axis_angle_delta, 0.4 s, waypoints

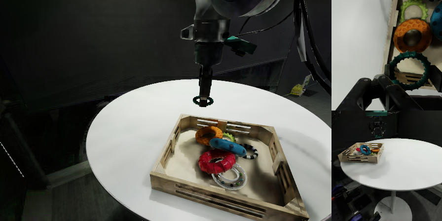R 607 243 136, 1 3 -100, -74 68 1, 62. Camera 277 566 357, 76 -43 -49, -51 -86 -4

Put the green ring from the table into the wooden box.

position: 0.1 1.3 0.6; rotation: -0.82 0.17 -0.54 1.8; gripper: 2.2
